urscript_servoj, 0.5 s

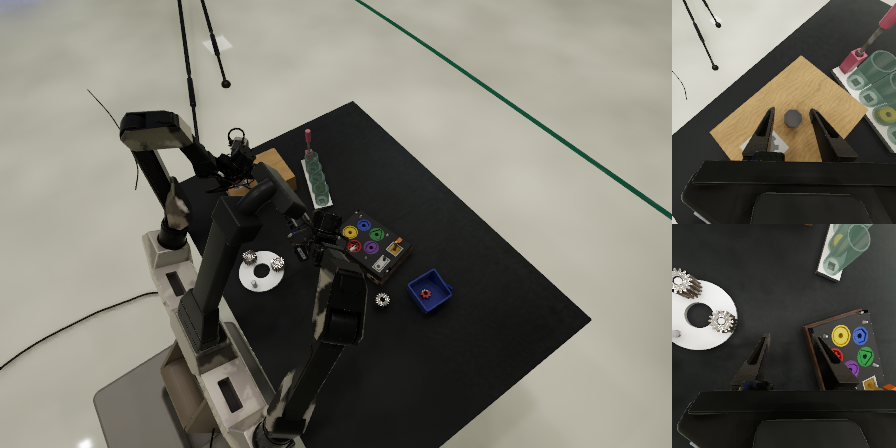R joints 55 98 -71 7 -8 -48, 290 22 114, 18 61 -77, 98 -6 18, 59. L joints -17 65 -19 -26 48 -36, 282 389 119, 61 55 -57, 67 -74 0, 51. Camera 47 -473 1038, 30 46 -84, 83 -56 -1
servoj([0.9686, 1.7019, -1.2422, 0.1210, -0.1369, -0.8357]) # right
rq_move(106) # right
servoj([-0.3045, 1.1258, -0.3266, -0.4544, 0.8369, -0.6219]) # left
rq_move(126) # left

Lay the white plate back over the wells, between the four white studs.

servoj([1.0724, 1.8841, -1.4578, 0.3925, -0.1067, -0.9927]) # right
rq_move(107) # right
rq_move(125) # left
